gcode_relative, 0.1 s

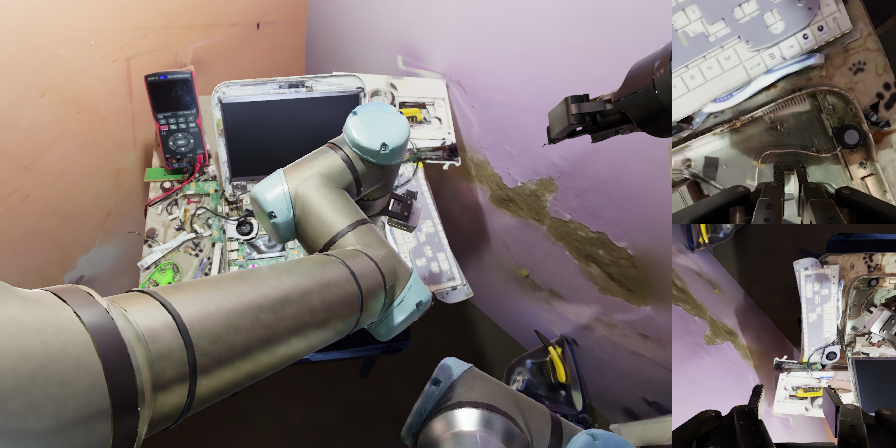R 359 -339 361, 38 0 -93, 0 100 0, 50. L 392 -119 34, 0 0 -100, -92 40 0, 10. Camera 71 6 767, 44 -13 -89, -14 -99 8

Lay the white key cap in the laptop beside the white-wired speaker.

T1 G91 G1 X0.0 Y0.0 Z0.0 A0.0 B0.0 C0.0 S49.8
T2 G91 G1 X-0.1 Y0.1 Z-2.2 A0.0 B0.0 C0.0 S0.1
